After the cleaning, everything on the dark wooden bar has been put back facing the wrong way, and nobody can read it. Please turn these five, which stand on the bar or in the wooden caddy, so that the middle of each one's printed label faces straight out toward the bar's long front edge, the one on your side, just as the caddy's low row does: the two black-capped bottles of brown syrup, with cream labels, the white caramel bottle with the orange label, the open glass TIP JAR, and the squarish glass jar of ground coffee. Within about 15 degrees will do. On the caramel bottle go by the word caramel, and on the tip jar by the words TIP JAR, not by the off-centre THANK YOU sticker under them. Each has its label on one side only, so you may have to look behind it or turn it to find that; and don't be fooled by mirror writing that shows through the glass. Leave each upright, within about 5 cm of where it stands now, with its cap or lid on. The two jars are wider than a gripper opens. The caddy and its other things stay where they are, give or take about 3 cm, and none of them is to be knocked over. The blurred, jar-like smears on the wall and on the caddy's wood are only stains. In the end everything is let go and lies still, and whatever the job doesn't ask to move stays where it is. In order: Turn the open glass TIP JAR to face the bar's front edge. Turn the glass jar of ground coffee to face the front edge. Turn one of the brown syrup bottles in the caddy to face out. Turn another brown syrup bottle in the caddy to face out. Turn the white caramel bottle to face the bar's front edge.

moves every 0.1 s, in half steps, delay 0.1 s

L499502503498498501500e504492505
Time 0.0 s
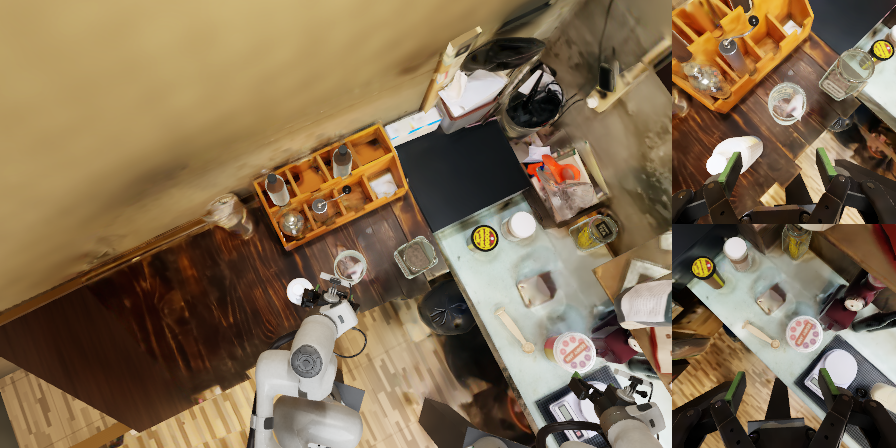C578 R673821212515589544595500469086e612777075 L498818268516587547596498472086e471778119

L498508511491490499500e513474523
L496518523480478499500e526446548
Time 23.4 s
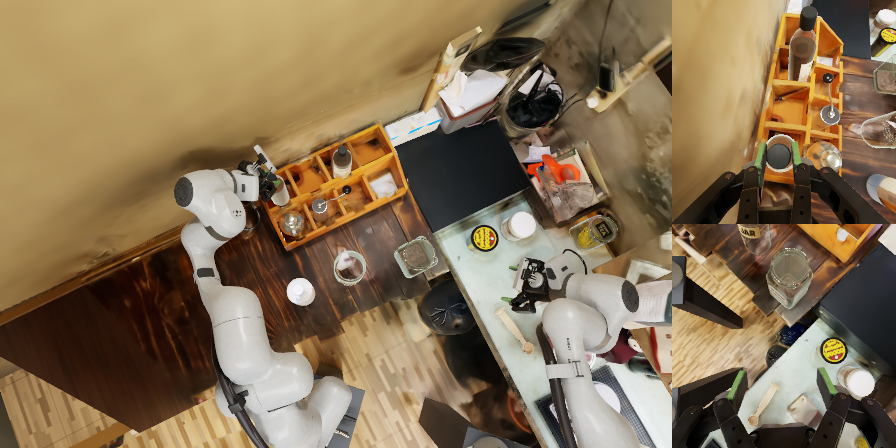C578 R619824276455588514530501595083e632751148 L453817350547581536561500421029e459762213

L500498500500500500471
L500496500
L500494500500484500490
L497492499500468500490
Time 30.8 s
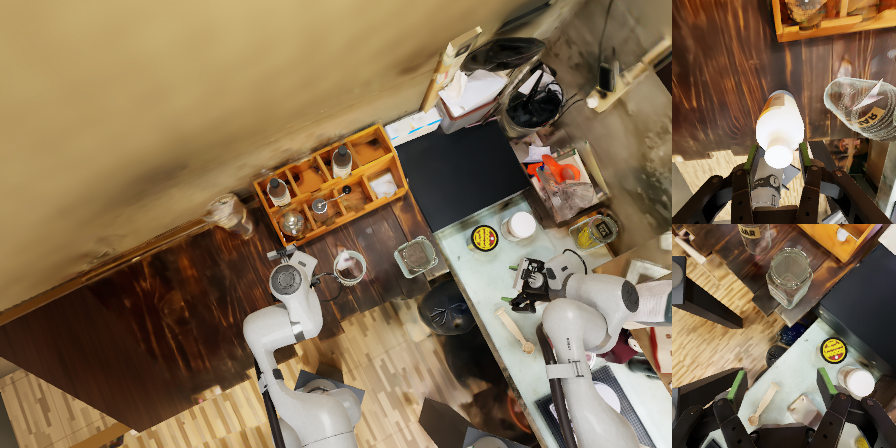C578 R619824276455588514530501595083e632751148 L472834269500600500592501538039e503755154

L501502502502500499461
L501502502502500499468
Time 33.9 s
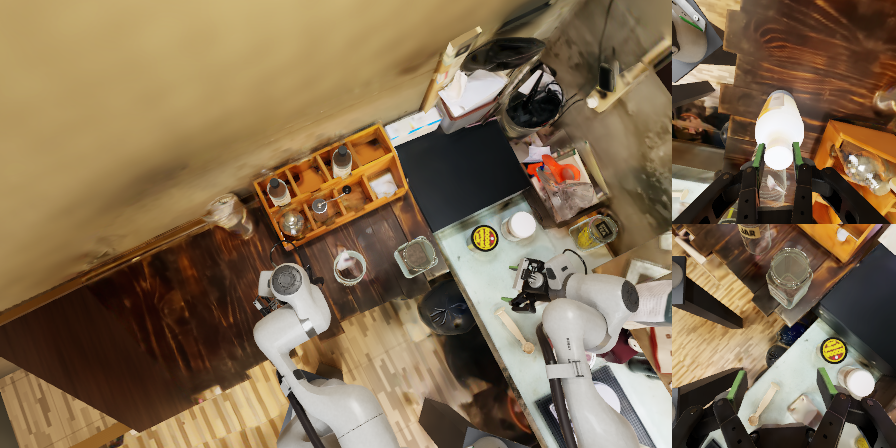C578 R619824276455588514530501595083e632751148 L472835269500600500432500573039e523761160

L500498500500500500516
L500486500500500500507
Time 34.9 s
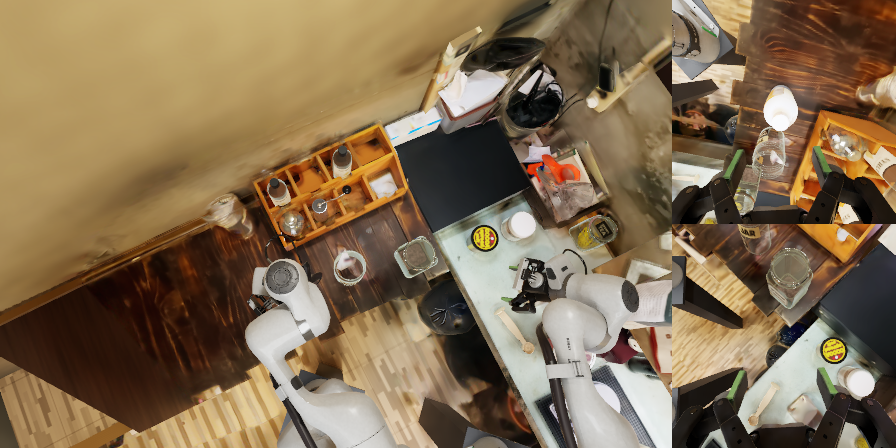C578 R619824276455588514530501595083e632751148 L472811269500600500432500573086e521760161

L499494498
hold
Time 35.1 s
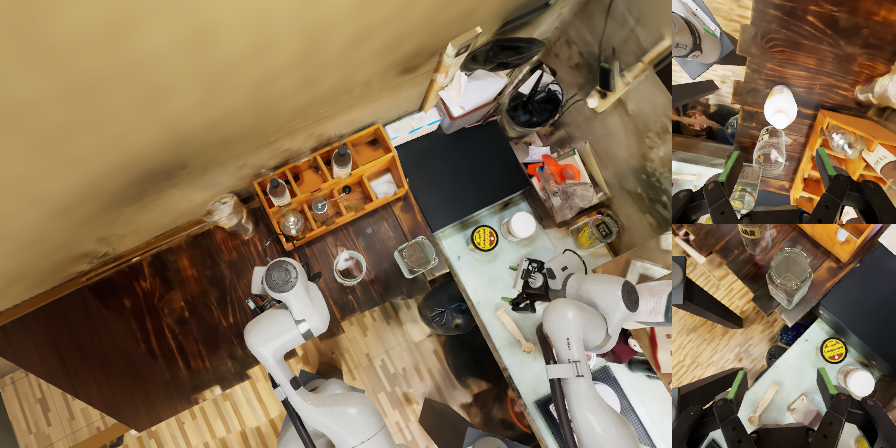C578 R619824276455588514530501595083e632751148 L472810269500600500432500573085e521759161

hold
hold
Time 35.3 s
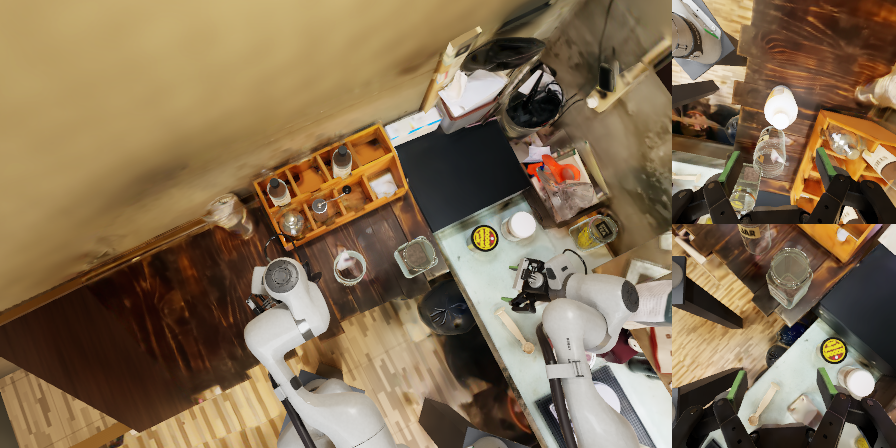C578 R619824276455588514530501595083e632751148 L472810269500600500432500573085e521759161

hold
hold
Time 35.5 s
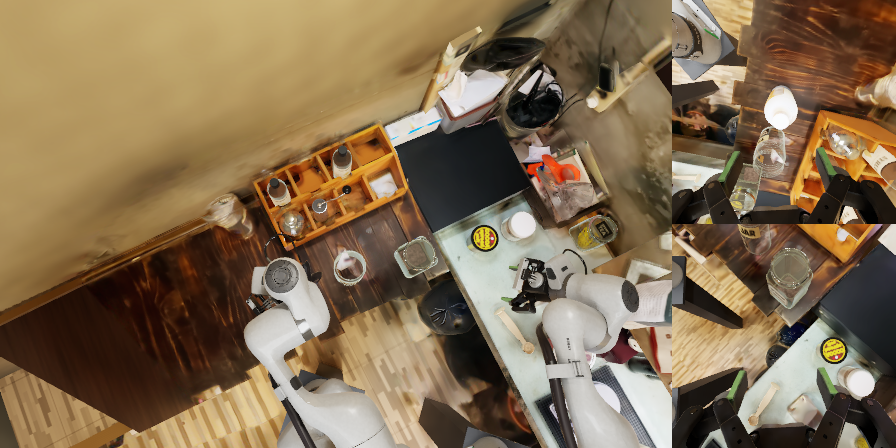C578 R619824276455588514530501595083e632751148 L472810269500600500432500573085e521759161

hold
hold
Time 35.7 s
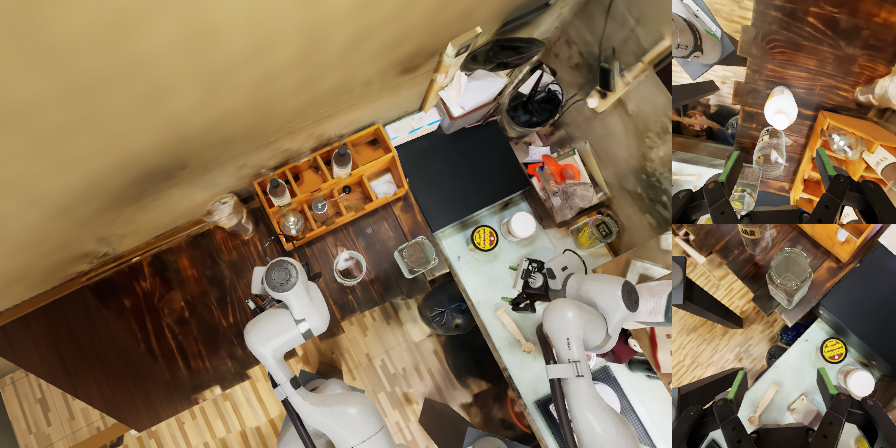C578 R619824276455588514530501595083e632751148 L472810269500600500431500573085e521759161

hold
hold
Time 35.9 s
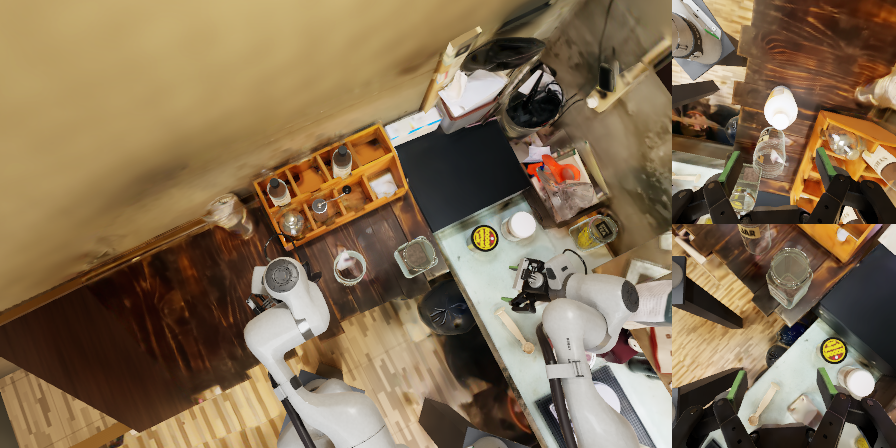C578 R619824276455588514530501595083e632751148 L472810269500600500431500573085e520759161

hold
hold
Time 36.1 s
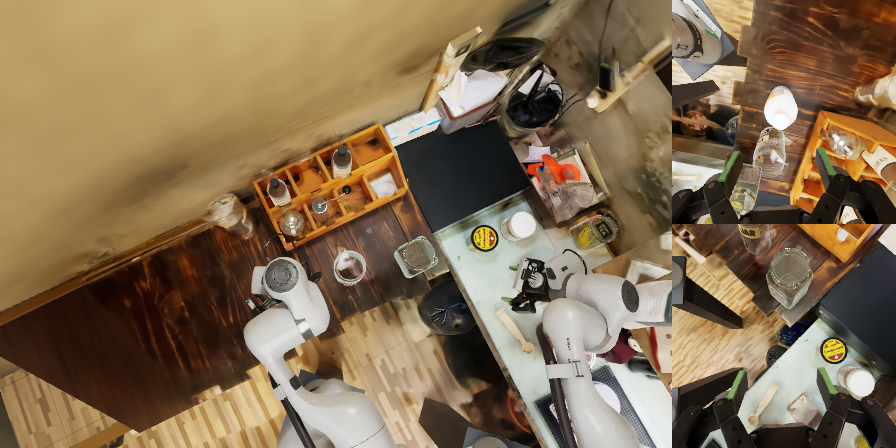C578 R619824276455588514530501595083e632751148 L472810269500600500431500573085e520759161

hold
hold
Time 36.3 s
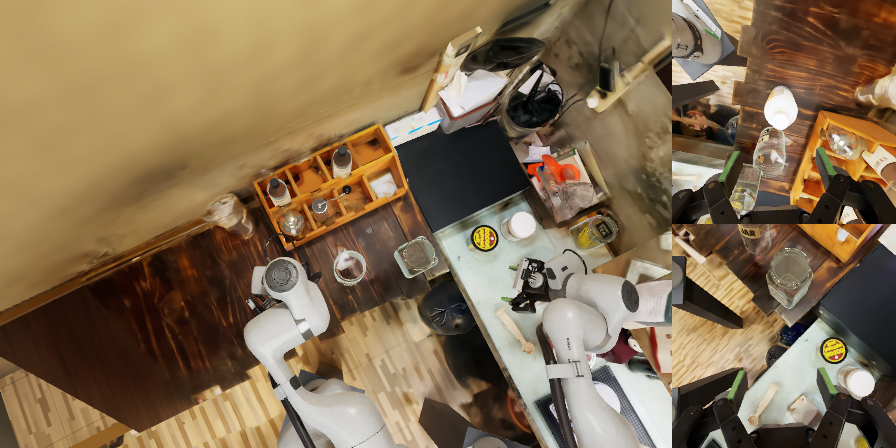C578 R619824276455588514530501595083e632751148 L472810269500600500431500573085e520759161

done
